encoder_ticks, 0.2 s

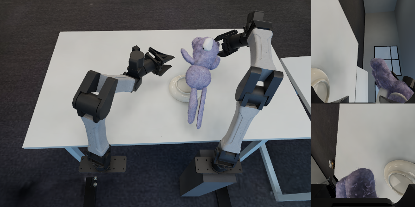R joints -13 121 122 -62 -36 55, 484 -232 230, 51 48 -71, -65 -33 -69, 43. L joints -23 107 58 41 24 -83, 433 -44 187, 68 -72 -14, 5 -14 99, 57. Camera -184 33 846, 51 -1 -86, 1 -100 1
1899,3423,3432,1338,1641,2668,43,1791,3268,2707,2512,2317,1103,57

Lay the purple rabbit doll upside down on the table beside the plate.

1879,3446,3475,1296,1830,2603,0,1785,3237,2752,2435,2329,1265,50
